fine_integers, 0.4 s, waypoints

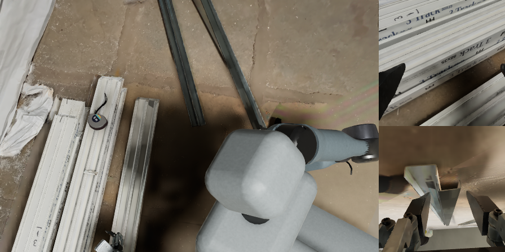R 140 -541 25, 55 -52 -65, 69 73 0, 44. L 422 204 228, 81 -13 -57, -16 -99 0, 101. Camera -6 314 1836, 21 -36 -91, -87 -49 0
13987,-54070,2493,8530,21428,-3949,4445,42178,20410,22817,27182,-2155,14123,10140

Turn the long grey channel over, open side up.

14715,-54877,1421,8569,21372,-3953,4368,42178,20410,22817,27182,-2155,14123,10140
